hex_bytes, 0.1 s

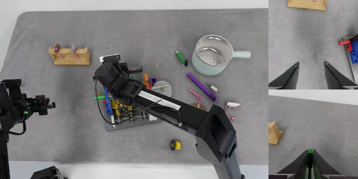R -88 696 422, -14 51 85, 99 0 16, 7. L -325 652 259, 10 80 59, 99 -12 0, 33. Camera 866, -3 91 41, 100 3 0

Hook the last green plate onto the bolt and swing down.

7FB7F87F680A84280EFFF8008008008008008009D5
